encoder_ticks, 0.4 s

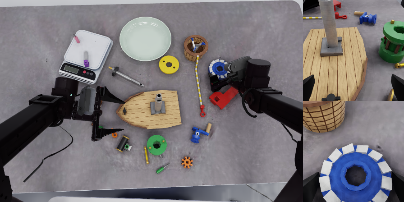R joints 1 121 65 14 -18 -17, 514 -249 12, 70 32 -64, 42 -91 0, 87. L joints -7 107 59 -27 63 75, 322 112 78, -1 -91 -42, -100 1 1, 88. Camera 148 13 748, 32 0 -95, 0 -100 0
2055,3422,2790,2212,1845,1859,87,1970,3262,2722,1737,2768,2899,88

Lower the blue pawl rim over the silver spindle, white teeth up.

2058,3422,2791,2213,1851,1864,47,1970,3262,2722,1737,2768,2899,88
